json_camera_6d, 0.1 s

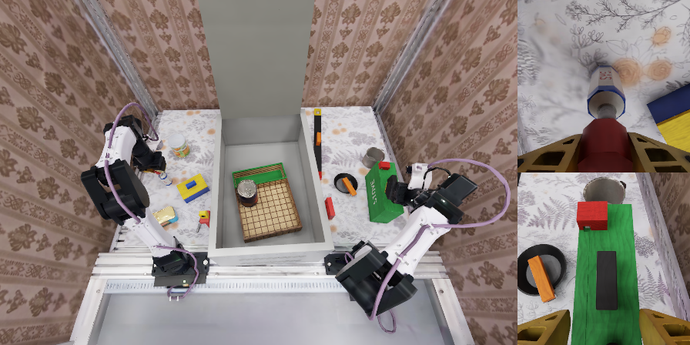R 464 49 728, 10 -26 96, 99 10 -8, 44. L -400 -10 869, 4 49 87, 100 -5 -1, 26. Camera 845, -3 -50 -87
{"right": {"position": [0.464, 0.049, 0.728], "rotation": [0.072, -0.962, -0.264, 0.992, 0.096, -0.080], "gripper": 0.044}, "left": {"position": [-0.400, -0.010, 0.869], "rotation": [-0.042, -0.869, 0.492, 0.998, -0.055, -0.011], "gripper": 0.026}}

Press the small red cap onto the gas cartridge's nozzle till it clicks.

{"right": {"position": [0.464, 0.049, 0.728], "rotation": [0.073, -0.962, -0.264, 0.992, 0.097, -0.080], "gripper": 0.044}, "left": {"position": [-0.398, -0.010, 0.871], "rotation": [-0.042, -0.870, 0.492, 0.999, -0.053, -0.010], "gripper": 0.000}}
